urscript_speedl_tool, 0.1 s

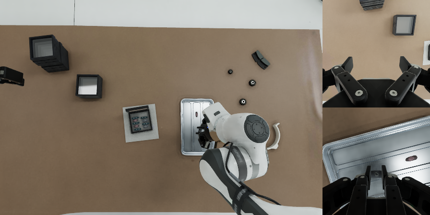R 178 836 33, -21 98 2, 25 3 97, 20. L -414 571 155, 1 100 3, 100 -1 0, 88. Camera 886, 3 99 15, 100 -3 0

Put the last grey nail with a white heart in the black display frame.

speedl(in_tool([0.128, -0.030, 0.021, -0.14, -0.10, 0.64]), a=5) # right
rq_move(255) # right
speedl(in_tool([0.000, 0.000, 0.000, 0.00, 0.00, 0.00]), a=5) # left
rq_move(0) # left
